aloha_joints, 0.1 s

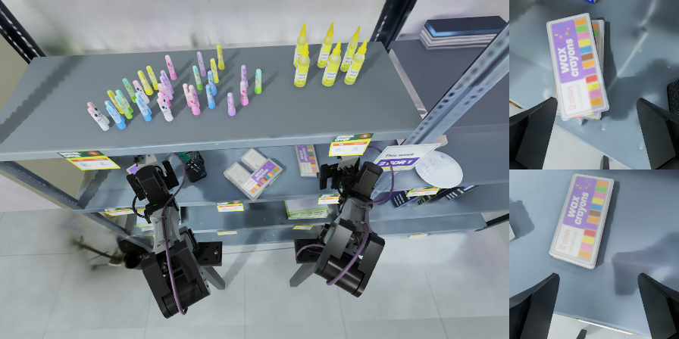R joints -31 54 13 10 -42 -22, 268 -273 90, 89 24 -38, 25 -97 -1, 86. L joints 26 47 13 9 -4 2, 246 368 97, 78 46 -43, 48 -87 -7, 86. Camera -199 15 880, 52 -1 -85, -3 -100 -1
[0.457, 0.822, 0.220, 0.162, -0.070, 0.041, 0.98, -0.549, 0.943, 0.220, 0.179, -0.731, -0.377, 0.99]

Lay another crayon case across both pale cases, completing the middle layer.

[0.494, 1.003, 0.259, 0.389, -0.116, -0.008, 1.00, -0.549, 0.943, 0.220, 0.179, -0.731, -0.377, 1.00]
